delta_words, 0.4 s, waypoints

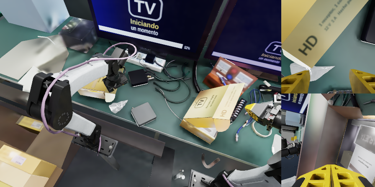R 424 532 285, -59 38 72, 48 87 -7, 0. L -122 634 471, -1 96 30, 85 -15 51, 49. Camera 750, 0 83 56, 100 0 0

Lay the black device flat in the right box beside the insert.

R right 0 L right 93 down 47 near 31 tipnear 25 cw 5 tipright 4 open 1
